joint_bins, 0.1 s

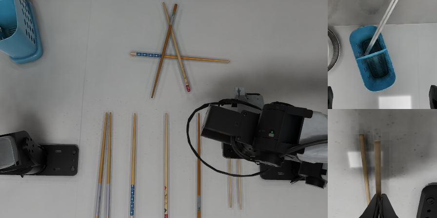R joints 74 69 37 -60 -1 74, 42 -156 40, -1 -2 -100, 0 -100 2, 4. L joints 12 78 98 -84 6 12, 278 352 294, 45 -2 -89, -2 -100 1, 98. Camera -2 6 712, 18 1 -98, 2 -100 -1

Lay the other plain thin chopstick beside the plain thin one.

128 129 127 131 128 128 0 128 128 128 128 128 128 255
